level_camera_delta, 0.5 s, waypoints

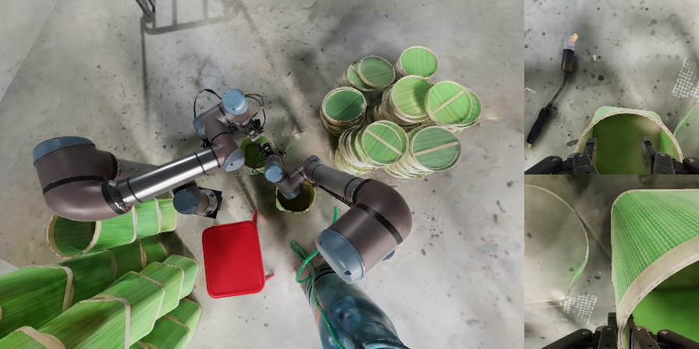R -24 939 292, -1 83 57, -100 -2 2, 12. L -151 785 357, -5 99 12, 99 4 10, 50. Camera 1137, -10 98 16, 100 10 0

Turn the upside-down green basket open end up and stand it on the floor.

R503526502497500503538 L500500500500500500501
